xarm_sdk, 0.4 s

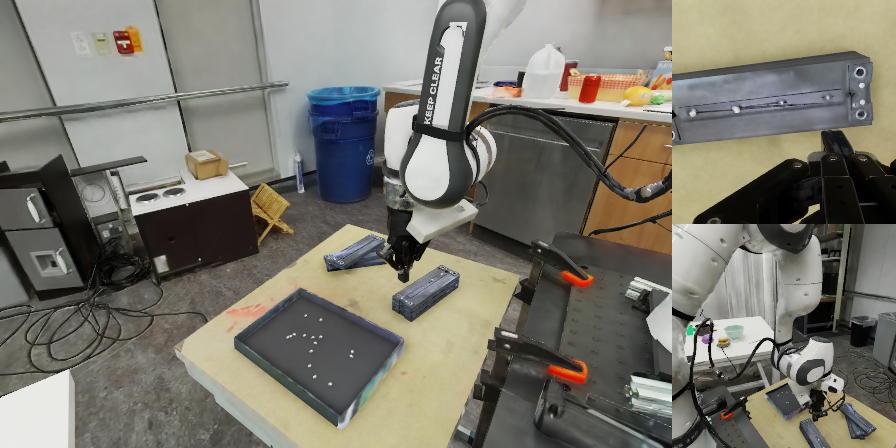R 430 -60 -43, 0 -1 -100, 35 94 -1, 4. Camera 180 489 398, 54 -70 -47, -81 -59 -4
arm.set_servo_cartesian([430.0, -60.3, -42.6, -179.4, 0.0, 159.5])
arm.set_gripper_position(34)

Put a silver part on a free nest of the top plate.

arm.set_servo_cartesian([396.7, -84.1, -49.7, -180.0, 0.0, 165.1])
arm.set_gripper_position(0)
